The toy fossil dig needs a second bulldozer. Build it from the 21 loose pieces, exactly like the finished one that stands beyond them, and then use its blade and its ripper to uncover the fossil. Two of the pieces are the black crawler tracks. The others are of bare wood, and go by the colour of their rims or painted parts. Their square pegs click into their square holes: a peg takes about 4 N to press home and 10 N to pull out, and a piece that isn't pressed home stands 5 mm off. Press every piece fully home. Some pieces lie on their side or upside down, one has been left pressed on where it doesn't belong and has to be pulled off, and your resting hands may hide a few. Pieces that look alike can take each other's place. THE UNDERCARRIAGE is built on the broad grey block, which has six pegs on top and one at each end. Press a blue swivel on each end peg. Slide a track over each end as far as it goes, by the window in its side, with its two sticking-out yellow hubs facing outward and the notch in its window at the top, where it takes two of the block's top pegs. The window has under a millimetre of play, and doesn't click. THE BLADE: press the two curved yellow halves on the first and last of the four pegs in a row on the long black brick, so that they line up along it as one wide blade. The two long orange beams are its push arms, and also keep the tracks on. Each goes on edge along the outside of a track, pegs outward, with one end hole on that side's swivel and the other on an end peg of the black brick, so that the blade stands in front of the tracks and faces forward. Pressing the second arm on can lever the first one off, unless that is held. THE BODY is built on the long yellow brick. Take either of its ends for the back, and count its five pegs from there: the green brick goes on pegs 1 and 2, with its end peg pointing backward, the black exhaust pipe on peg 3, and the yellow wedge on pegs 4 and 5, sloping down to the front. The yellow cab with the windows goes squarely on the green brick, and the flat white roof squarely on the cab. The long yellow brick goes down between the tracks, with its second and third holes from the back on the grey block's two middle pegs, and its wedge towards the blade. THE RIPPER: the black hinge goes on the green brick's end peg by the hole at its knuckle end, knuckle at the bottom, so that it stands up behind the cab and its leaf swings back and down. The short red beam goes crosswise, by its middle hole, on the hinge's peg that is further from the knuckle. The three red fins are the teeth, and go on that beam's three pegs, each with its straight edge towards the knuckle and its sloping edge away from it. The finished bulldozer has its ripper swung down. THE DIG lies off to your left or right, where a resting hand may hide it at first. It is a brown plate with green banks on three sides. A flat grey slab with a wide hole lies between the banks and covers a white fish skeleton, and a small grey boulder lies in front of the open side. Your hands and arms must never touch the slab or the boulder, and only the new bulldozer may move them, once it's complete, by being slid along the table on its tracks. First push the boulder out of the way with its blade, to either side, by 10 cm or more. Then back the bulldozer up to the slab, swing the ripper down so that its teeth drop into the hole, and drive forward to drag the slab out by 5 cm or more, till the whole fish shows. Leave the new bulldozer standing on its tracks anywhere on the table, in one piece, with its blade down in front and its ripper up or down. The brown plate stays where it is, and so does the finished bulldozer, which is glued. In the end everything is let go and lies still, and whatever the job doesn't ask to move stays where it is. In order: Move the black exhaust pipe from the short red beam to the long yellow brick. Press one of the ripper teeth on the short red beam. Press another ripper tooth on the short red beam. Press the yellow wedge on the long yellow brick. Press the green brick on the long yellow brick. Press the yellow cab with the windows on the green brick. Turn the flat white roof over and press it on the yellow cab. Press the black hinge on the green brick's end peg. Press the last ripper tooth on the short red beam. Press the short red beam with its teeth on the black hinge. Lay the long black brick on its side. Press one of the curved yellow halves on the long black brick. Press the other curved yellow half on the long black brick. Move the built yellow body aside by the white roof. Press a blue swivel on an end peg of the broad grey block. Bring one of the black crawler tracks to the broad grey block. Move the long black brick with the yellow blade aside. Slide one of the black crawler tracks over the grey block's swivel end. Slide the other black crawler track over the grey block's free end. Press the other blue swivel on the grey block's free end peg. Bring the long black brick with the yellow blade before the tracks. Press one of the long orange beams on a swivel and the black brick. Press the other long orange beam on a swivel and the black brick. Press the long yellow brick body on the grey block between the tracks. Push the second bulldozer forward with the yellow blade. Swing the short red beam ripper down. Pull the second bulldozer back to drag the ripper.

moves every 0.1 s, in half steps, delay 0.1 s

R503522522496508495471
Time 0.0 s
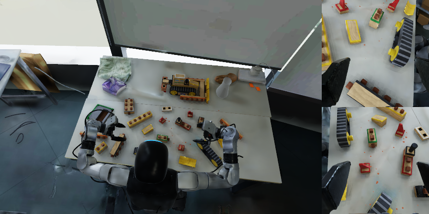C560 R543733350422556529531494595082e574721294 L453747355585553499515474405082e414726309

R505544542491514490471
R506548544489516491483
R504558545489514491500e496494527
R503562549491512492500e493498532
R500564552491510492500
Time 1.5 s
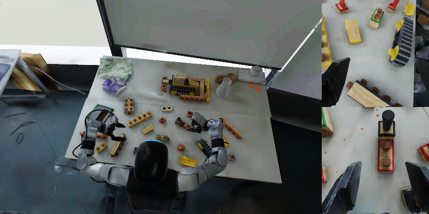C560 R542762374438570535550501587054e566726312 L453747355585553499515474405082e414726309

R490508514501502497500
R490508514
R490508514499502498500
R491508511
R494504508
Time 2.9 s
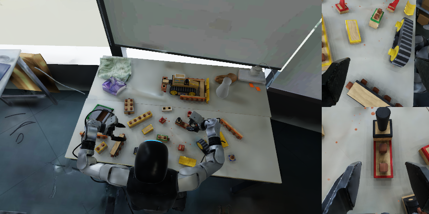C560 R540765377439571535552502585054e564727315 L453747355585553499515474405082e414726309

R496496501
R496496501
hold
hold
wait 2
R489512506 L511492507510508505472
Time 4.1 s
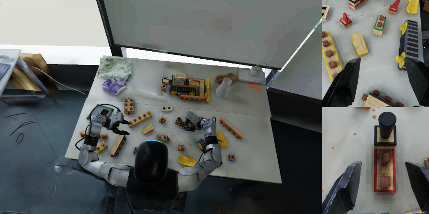C560 R535769379439571535550500586054e561729317 L460741360581559500507491401054e416723315

R488520508 L559470521513514506500
R486520509 L556470524513512506500
R490516507 L557476526512510511500
R494514506 L560476529514510510500e532468546
R494512506 L555476528514510510500e531464543
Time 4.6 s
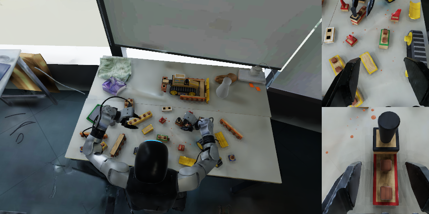C560 R533772381439571535551500586054e559731318 L473733365578563498496503400054e422718324

R495510504 L557484528511510509500
R497508503 L566486527513514508500
R499506503 L562486528516512510500
R498504501 L559500527523512512500
L563512526528516514500
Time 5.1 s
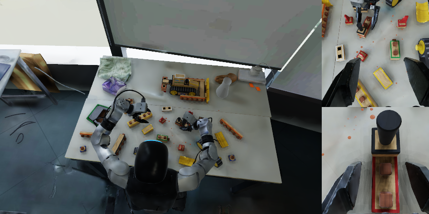C560 R532774381440571535551500586054e558731319 L486728370574567497486512402054e430713333

R498502501500500500460 L545512517520514510500e529488518
R498502501500500500460 L520504510513506506500e511486507
R500502500500500500460 L501498504
R499500498498500501469 L506494498
R499500498500500500469 L506492498
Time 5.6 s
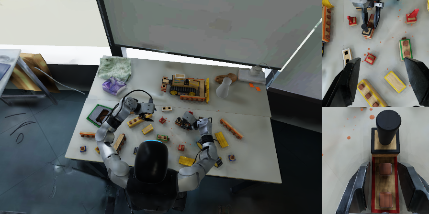C560 R532774382440571536551500586031e558731319 L493731373570572501479522405054e435712336

R500502500500500500469 L506492500
L504492501
L504492501
L506490500
L504492501
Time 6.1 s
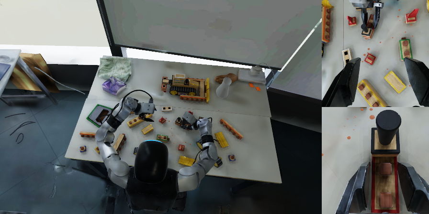C560 R532774382440571536551500586031e558731319 L493731373570572501479522405054e435712336

R499486498 L504492501
R499472498 L504492501
R484446497506492504490 L504492499
R469428495514486510490 L504492499
R460416492519480513490 L504492499
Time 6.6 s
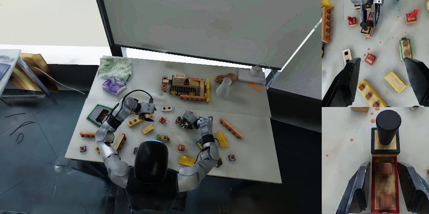C560 R531769381439571536549498587031e559730319 L493731373570572501479522405054e435712336

R448420487519482513490 L504494499
R440432484516484512490 L504494501
R433434482514484512490 L504494499
R454454488511490509490 L504494499e497484499
R454456488511490509490 L504494499e497484499
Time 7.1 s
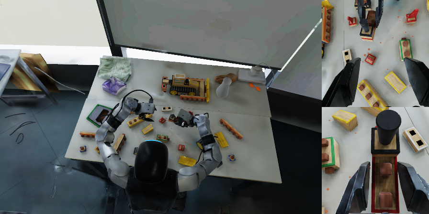C560 R520755379430562535538491592031e562728317 L493731373570572501479522405054e435711336

R452456488513488508490 L504496499
R449458485511488509490 L504496499
R454462488511490509490 L503494501
R465468490509492508490 L503494501
R470472493511490509490 L503494501
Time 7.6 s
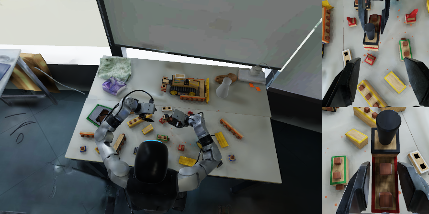C560 R511748376425556534531485594031e561729318 L493731373569572501478522405054e434710336

R475476493511490509490 L503494501
R477478495511490509490 L503494501
R481482493509492508490 L503494501
R482484495509492508490 L503494501
R482484495509492508490 L504494499
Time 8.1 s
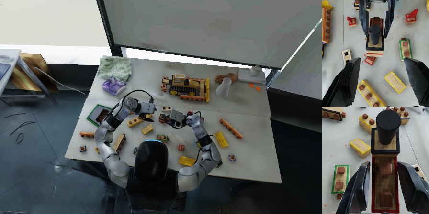C560 R506744375420551532526480595031e560729318 L493731373570572501478522405054e434710336

R484484495508492506490 L504494499
R489488497508494504490 L502494499e497488499
R493492498505496503490 L503496501e497488499
R495492497
R499496498
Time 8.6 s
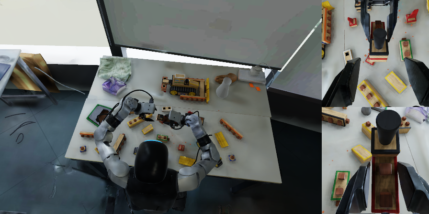C560 R503742374417547531522477595031e560730318 L493730373569572501478523405054e434709336

R499496498 L502496499
R499496498 L502494499
R499496498 L500496500
R499496498
R499496498
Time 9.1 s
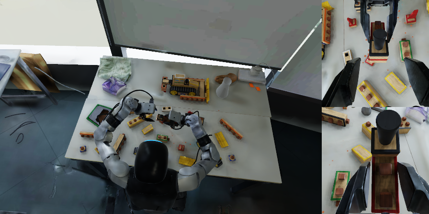C560 R503742374417547531522477595031e560730318 L493731373570572501478523405054e434708336

hold
hold
hold
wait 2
L513510502
L523520501
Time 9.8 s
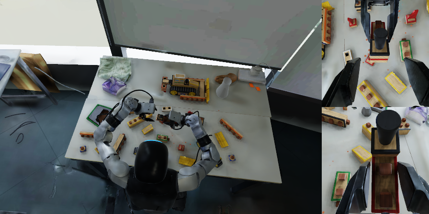C560 R503742374417546531522477595031e560730318 L493730373570572501478523405054e434708336

L526526502500498500500
L521528501
L519526500
L516522499
L511520501
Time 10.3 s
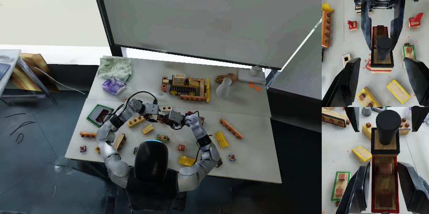C560 R503742374417546531522477595031e560730318 L499734373571571502479523405054e436710337

L509518501
L511520501
L509518501
L506514500
L504512501
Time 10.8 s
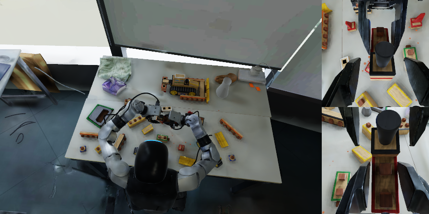C560 R503742374417546531522477595031e560730318 L501736373571571501479523405054e438712338

L503512501
L501510502
L500508500501498502460
L500508500501500502460
L500508500501500502460
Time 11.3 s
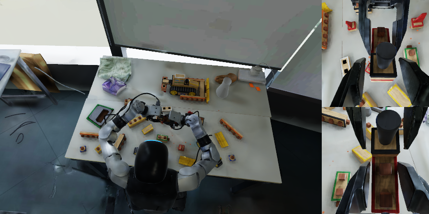C560 R503742374417546531522476595031e560730318 L501737373570571502479523405036e438712338

L500506500500500500470
L498506501500500500470
L498506501501500502470
L498504501
L498506501
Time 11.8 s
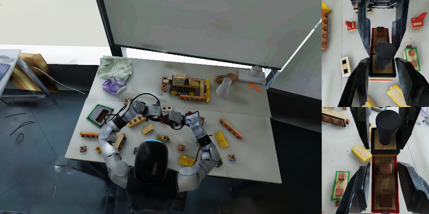C560 R503742374417547531522477595031e560730318 L501737373571571502479523405031e438712338

L498506501
L498506501
L499504503
L498504501
L498506501
L498504501
L498504501
L498504501
L498504501
L498504501
L499504503
L499504503
L499504503
L500504500
L498504501
R506520500495504497490 L511484496503504495490
R512540498489506493490 L523466493505508490490
R521562493481510487490 L534440483511516482490
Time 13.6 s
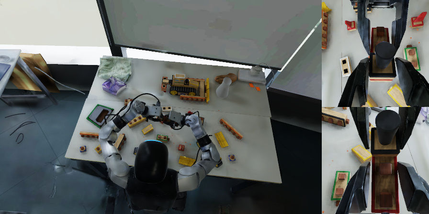C560 R503742374417547531522477595031e560730318 L502738373570571502479523405031e438712338

R529584491474512483490 L547414476515522476490
R532592490471514482490 L552406473519524473490
R528578489474512485490 L541422476515518481490
R511530496491506492490 L519464481503510491490
R501498502500502500490 L503488491497502499490
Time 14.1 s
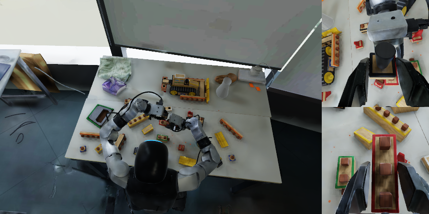C560 R507754372423557529526487596031e560732317 L508726370577564501473534410031e440710339

R494474506508498506490 L491510499493494504490
R492470507510496505490 L488516502492494507490
R487466506511494507490 L488516502492494507490
R488468502509496508490 L489512499492494507490
R488470502509496508490 L489508499494494506490
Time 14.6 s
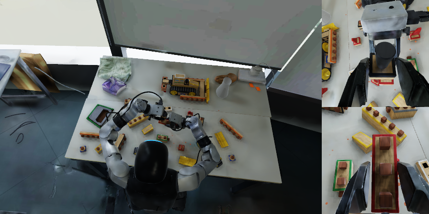C560 R506750374421553530525482595031e560731317 L506728371575567501475529408031e439709339

R490474501508496506490 L492504501496494506490
R492478502506498504490 L495504497497496503490
R492482501504498505490 L496504499497498503490
R492482501504498505490 L496506499497498503490
R494482500504498505490 L496510499495498504490
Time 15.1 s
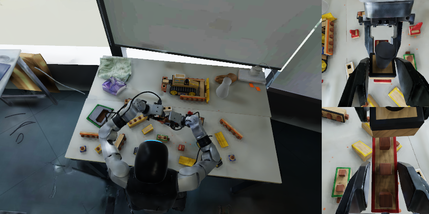C560 R504745374419549531523478595031e560731318 L504730371571570502478526406031e439709338

R492482501506496504490 L494508502495496504490
R494490500 L496504501
R496494501
L501496497
L503496497
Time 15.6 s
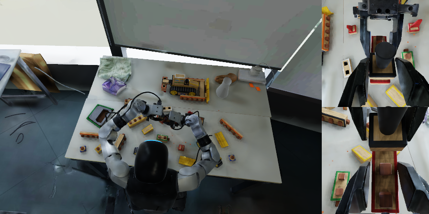C560 R503742374417546531522476595031e560730318 L503732371569572502479523405031e439709338

L502496499
L502496499
L502494499
L503494497
L503494497
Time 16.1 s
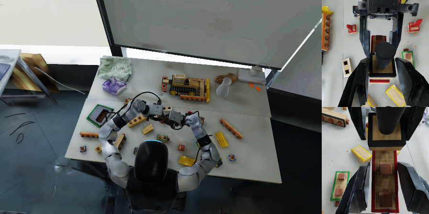C560 R503742374417546531522476595031e560730318 L503732371569572502480522405031e439709338

L503494497
L502494499
L502494499
L502494499
R517514501489506493490 L504494499
R534528502479514486490 L504494499
R553548502474516483490 L504496499
R561560499474514485490 L503496497
R559556500479510488490 L503496497
R559560502483508487490 L503496497
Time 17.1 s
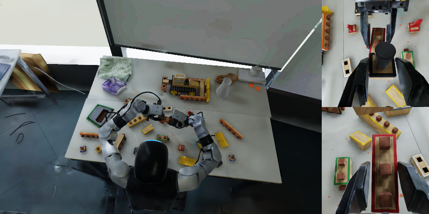C560 R511748375423556531529487595031e561729317 L503732372569572502480522405031e439709338

R555562501485508486490 L502496499
R552562500486508488490 L502496499
R537544498489506491490 L502496499
R527538500491504490490 L503496497
R520538498491504490490 L503496497
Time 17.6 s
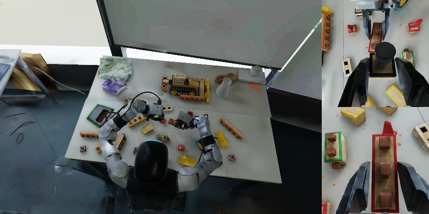C560 R521759376429564529534495594031e562729316 L503732372569572502480523405031e439709338

R518538498491504490490 L503498497
R514532498492504494490
R512528498494502494490
R510522497494502494490
R511524496494502494490
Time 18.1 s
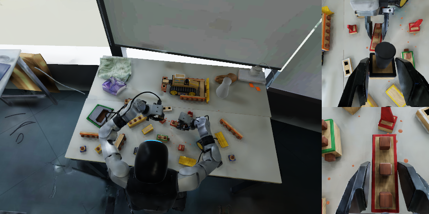C560 R524765376432568528537499593031e561730317 L503732372569572502480523405031e439709338

R510522497494502494490
R510522499496502493490
R508516498
R506510498
R503506497
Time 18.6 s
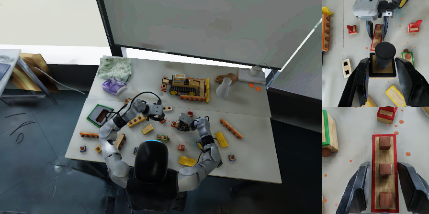C560 R525768376434570527539501592031e561730317 L503732371570572502480522405031e439709338

R503506497
R503506497
R503506497
R503506497
R503506497
R503504497
R504504499
R502502499
hold
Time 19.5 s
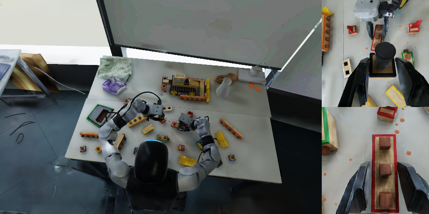C560 R525768375435571527538500592031e560730317 L503732371570572502480522405031e439709338

hold
hold
R504512499495500497490
R504520499494500494490
R502524499494500496490
R500522500
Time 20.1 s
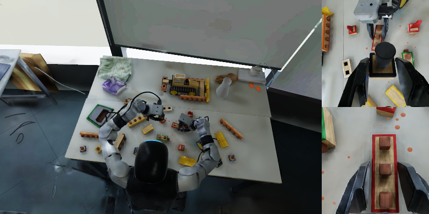C560 R526770375437573525539502592031e560730318 L503732371570572502480522405031e439709338

R500518500
R500514500
R499510498
R499508498
R499506498500500500521
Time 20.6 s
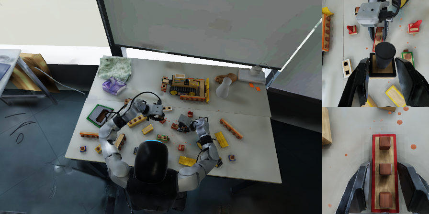C560 R526773375437573525538502592031e559731318 L503732371570572502480522405031e439709338

R499504498500500500521
R499504498500500500518
hold
hold
hold
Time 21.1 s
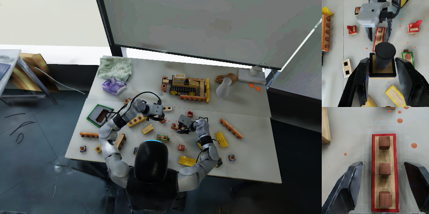C560 R526774375437573525538502592051e559731318 L503732371570572502480522405031e438709338

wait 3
R506486498 L487504504498486492490
R511472496 L473508509493472485490
R517464494 L451518512489466485490
R513460496 L439524513489468485490
R508466498 L445520513494476487490
R502478499 L445520513496480487490
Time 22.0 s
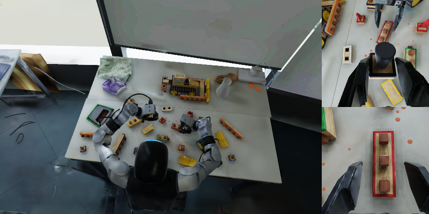C560 R529770374438574525538501592051e561730317 L493736374574566513502518402031e431713334

R501488502 L444522514496480487490
R501492502 L430530518494476487490
R501492504 L454516513497484490490
R501492504 L454518515497486490490
R501492504 L446526515496484489490
